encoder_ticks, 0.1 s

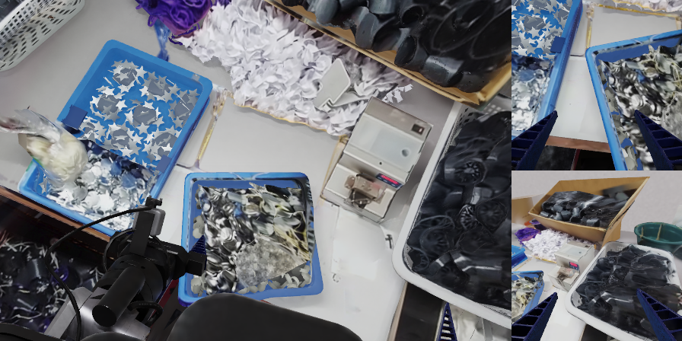R joints 64 -45 -13 -137 5 -15 -46, 248 -322 268, 93 25 -27, 27 -96 1, 103. L joints 34 14 -22 -136 -8 51 69, 261 181 91, 68 -7 -73, 0 -100 9, 103. Camera 128 -9 1140, 26 7 -96, 26 -96 0
2776,1531,1895,486,2101,1880,1520,103,2432,2212,1802,499,1959,2625,2836,103

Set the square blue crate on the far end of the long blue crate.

2776,1531,1895,486,2101,1880,1520,103,2341,2183,1745,523,1845,2749,2710,103
